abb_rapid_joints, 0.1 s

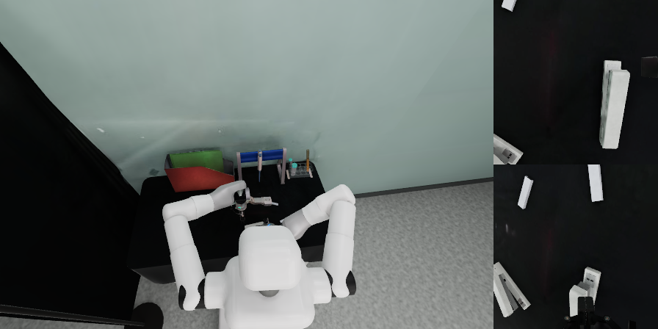R joints 99 24 -132 -121 -105 -54 30, 363 -66 73, 51 8 -86, -84 -16 -51, 0. L joints -90 22 110 -84 -42 59 -46, 418 63 79, 0 0 -100, -100 -7 0, 44. Camera -119 52 1247, 62 -3 -79, -7 -100 -2
T_ROB_R: MoveAbsJ [99.5,23.6,-131.7,-120.6,-105.5,-54.3,30.2], vmax, fine, tool0;
T_ROB_R: g_MoveTo 0.0;
T_ROB_L: MoveAbsJ [-89.9,22.0,109.8,-84.0,-41.7,59.2,-45.6], vmax, fine, tool0;
T_ROB_L: g_MoveTo 43.9;

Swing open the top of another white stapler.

T_ROB_R: MoveAbsJ [96.3,25.6,-133.6,-123.4,-106.7,-54.2,39.7], vmax, fine, tool0;
T_ROB_L: MoveAbsJ [-89.4,19.5,109.1,-85.1,-45.9,62.2,-41.4], vmax, fine, tool0;
T_ROB_L: g_MoveTo 43.5;
